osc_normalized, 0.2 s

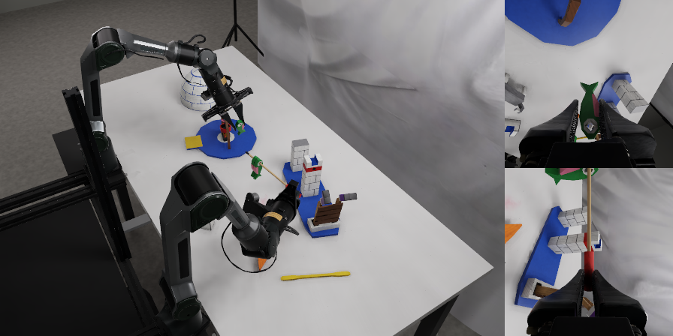R 362 -185 160, 79 57 -23, 29 -1 96, 11. L 387 149 158, 27 -39 -88, 95 -4 31, 25. Camera -127 -825 1009, 36 63 -69, 86 -50 0

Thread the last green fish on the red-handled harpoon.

[0.000, 0.000, 0.000, 0.000, 0.000, 0.000, 1.00, -0.180, -0.199, -0.006, -0.188, 0.204, 0.126, 0.72]
